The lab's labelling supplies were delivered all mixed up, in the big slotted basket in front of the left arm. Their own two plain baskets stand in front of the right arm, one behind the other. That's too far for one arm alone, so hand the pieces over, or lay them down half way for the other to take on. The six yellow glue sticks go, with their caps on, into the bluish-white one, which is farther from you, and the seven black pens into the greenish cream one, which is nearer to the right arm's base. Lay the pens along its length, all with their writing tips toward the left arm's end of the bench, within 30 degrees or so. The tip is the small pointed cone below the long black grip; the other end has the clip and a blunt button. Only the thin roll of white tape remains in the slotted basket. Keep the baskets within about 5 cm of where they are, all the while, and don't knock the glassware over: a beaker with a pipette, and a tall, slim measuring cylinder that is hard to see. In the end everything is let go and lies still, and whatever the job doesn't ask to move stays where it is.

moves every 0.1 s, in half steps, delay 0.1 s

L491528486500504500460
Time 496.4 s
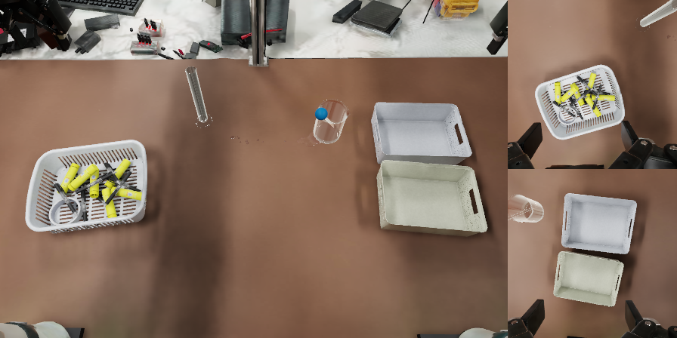C561 R621620379497600492600504507088e628565266 L390620388499600496599500485087e368566273

L481554474500508500460
L468586459502518499462
L466596453504530499473
L465604449503534497482
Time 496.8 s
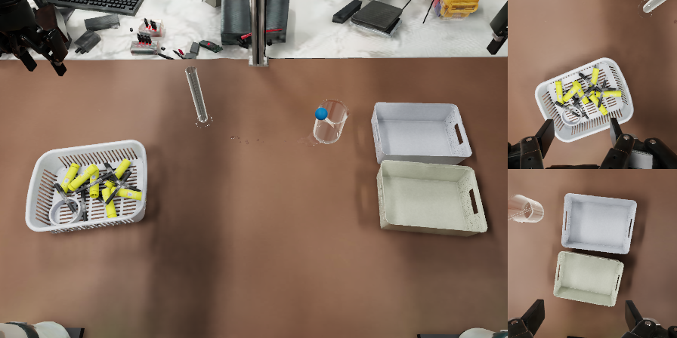C561 R621620379497600492600504507088e628565266 L386633382499600496597500474060e367564267

L465604449503534497492
L464602451503534497500
L464602451504534499500
L466602450504534499500
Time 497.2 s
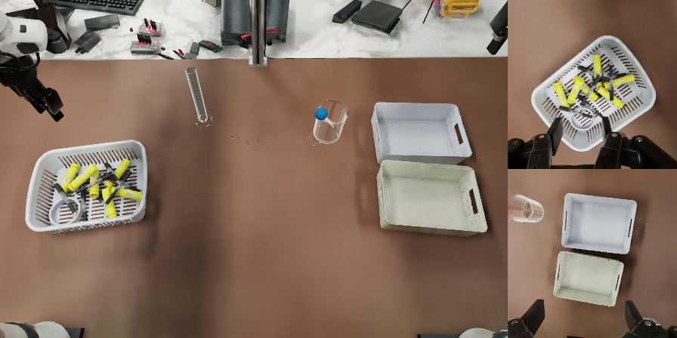C561 R621620379497600492600504507088e628565266 L378655371499600497587500450047e365563256

L463602453502534499500
L464602451502534499500
L464600454504534499500
L464598451504532499500
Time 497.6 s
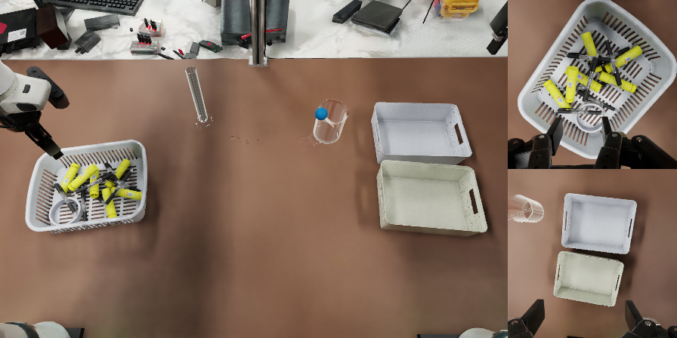C561 R621620379497600492600504507088e628565266 L371678361499600498570499429047e364563252

L464598451502532499500
L472578463502520499500
L479562475502508499500
L491528489
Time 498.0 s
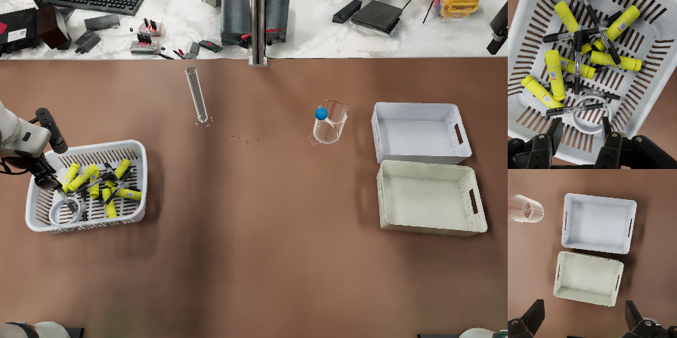C561 R621620379497600492600504507088e628565266 L364696351500600499557499418047e362563253

L496508498
L498496504
hold
hold
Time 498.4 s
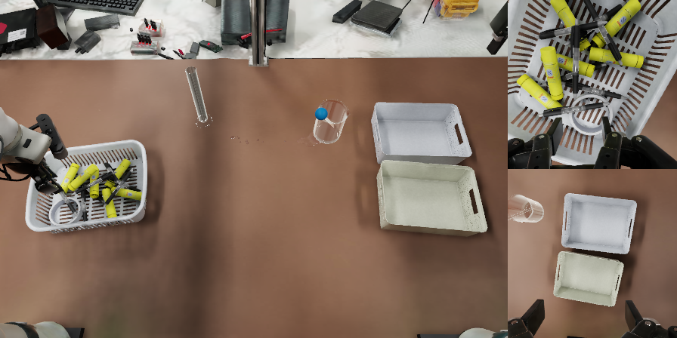C561 R621620379497600492600504507088e628565266 L364699351500600500556500417047e362563255

hold
L493524526506500485492
L486550551510500468492
L485570563509500458494
L494558552509502467500
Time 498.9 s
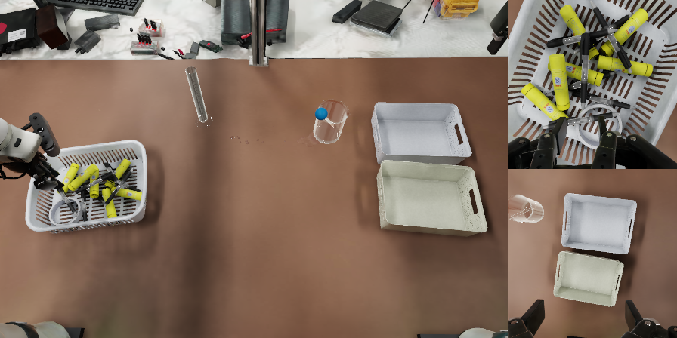C561 R621620379497600492600504507088e628565266 L361705356515599504556495417039e361564263

L501548554512502464500
L495542544511502470500
L500558537507502484500
L517564530
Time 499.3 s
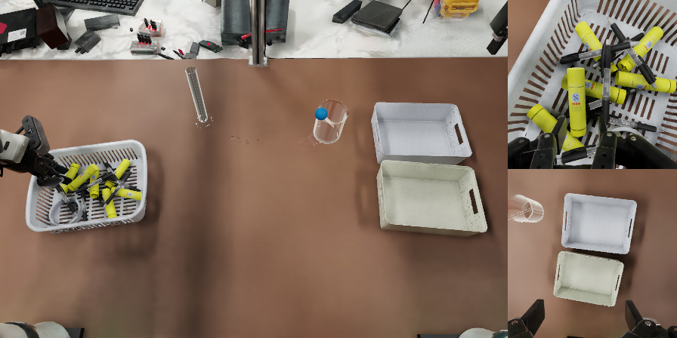C561 R621620379497600492600504507088e628565266 L360716366536593509552488416039e362569282

L524554516
L511540509
L505520506
L507518505
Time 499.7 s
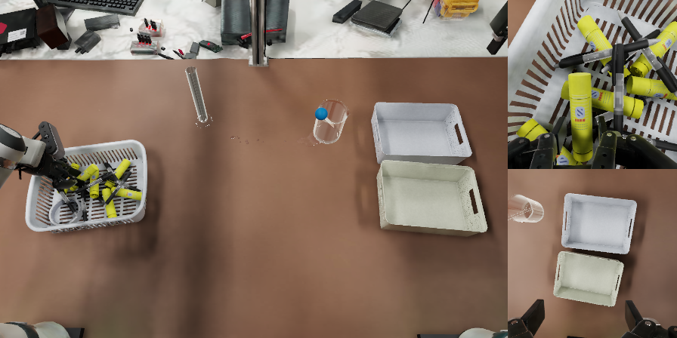C561 R621620379497600492600504507088e628565266 L363726368536593509552488415039e365574293

L503514503
L500508503
hold
hold
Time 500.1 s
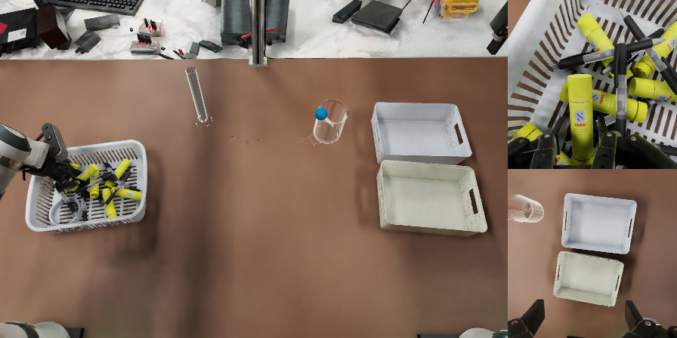C561 R621620379497600492600504507088e628565266 L364727369536593509552488415039e365575295

hold
hold
L500500500500498500460
L500500500500498500460
L500500500500500500463
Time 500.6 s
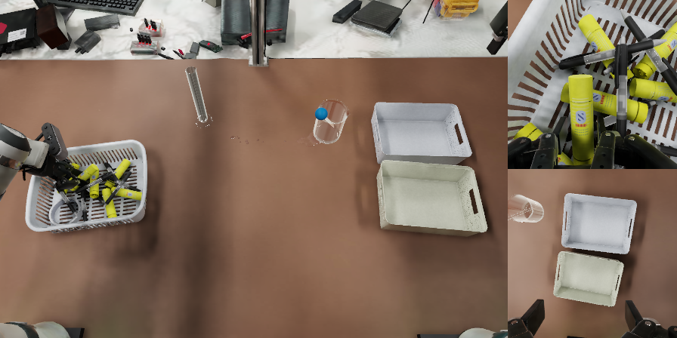C561 R621620379497600492600504507088e628565266 L364727369537593510552488416032e365575294

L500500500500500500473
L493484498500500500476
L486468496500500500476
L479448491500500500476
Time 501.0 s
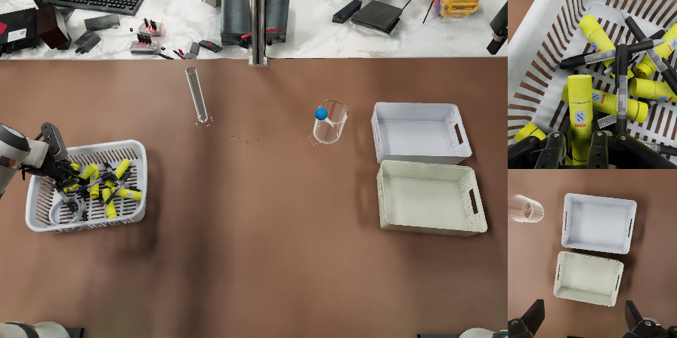C561 R621620379497600492600504507088e628565266 L363726369536593510552489416023e365574293

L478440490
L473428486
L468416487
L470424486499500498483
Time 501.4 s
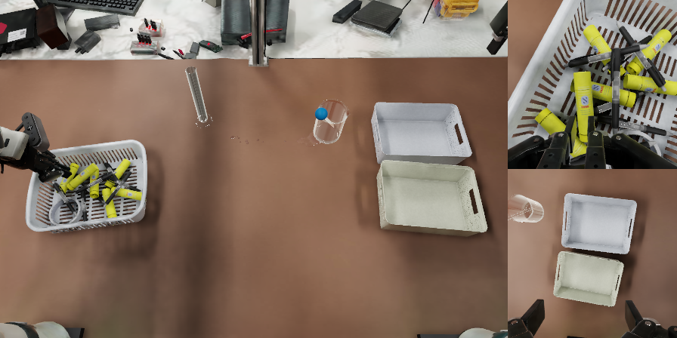C561 R621620379497600492600504507088e628565266 L358712368536593511553489416011e362569282

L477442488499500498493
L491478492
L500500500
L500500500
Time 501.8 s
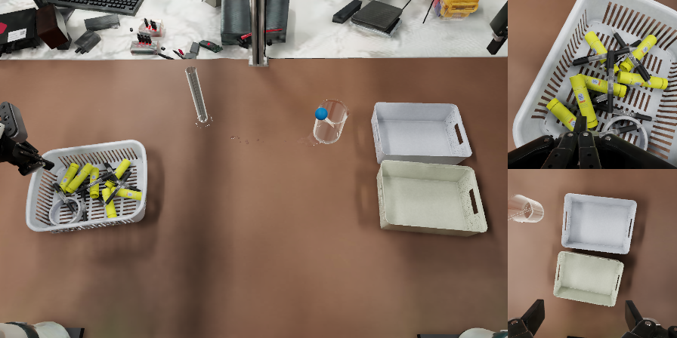C561 R621620379497600492600504507088e628565266 L354703366537592511552489416000e359565272

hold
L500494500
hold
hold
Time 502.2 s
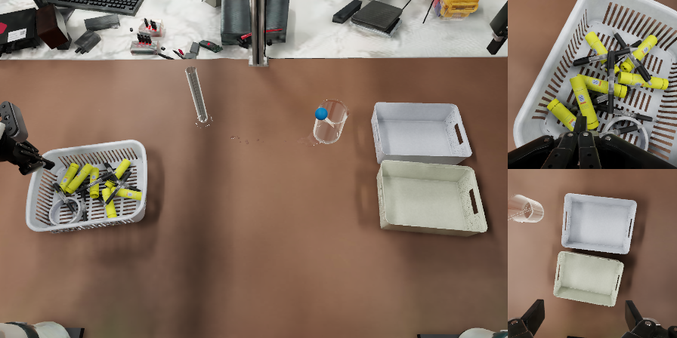C561 R621620379497600492600504507088e628565266 L354702367537592511553489416000e359566273

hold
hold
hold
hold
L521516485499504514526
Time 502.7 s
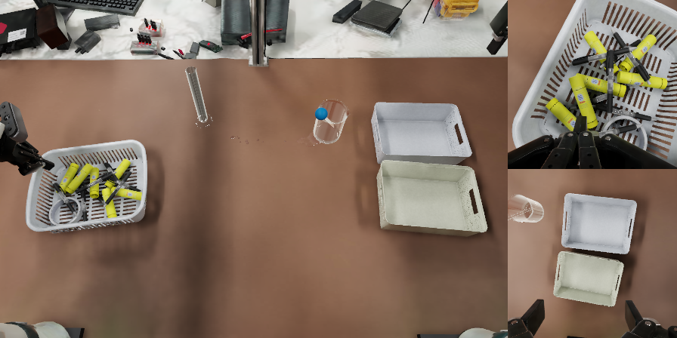C561 R621620379497600492600504507088e628565266 L354702366537592510552489416000e360565272

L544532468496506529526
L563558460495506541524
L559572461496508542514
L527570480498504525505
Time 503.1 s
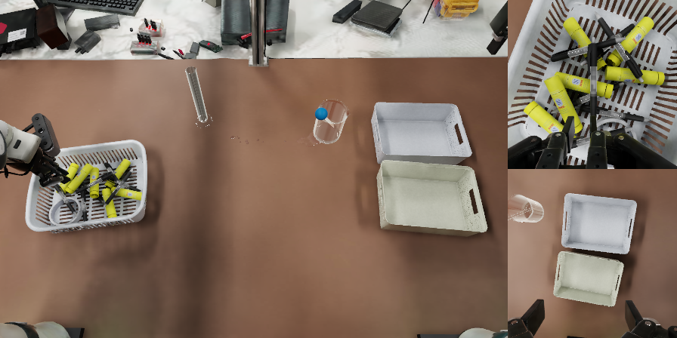C561 R621620379497600492600504507088e628565266 L364711360517598506549497413023e363565272

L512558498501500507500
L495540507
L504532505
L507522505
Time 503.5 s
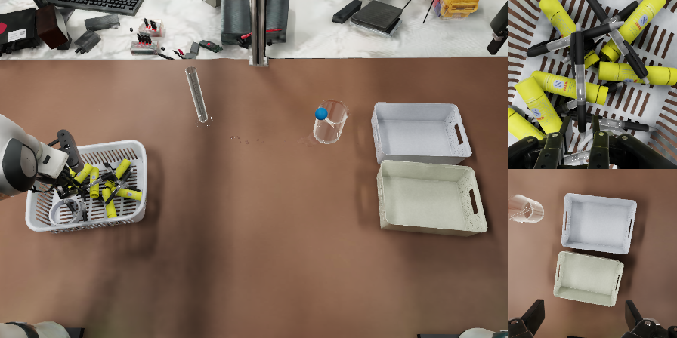C561 R621620379497600492600504507088e628565266 L367722358510599505549500413026e366568281

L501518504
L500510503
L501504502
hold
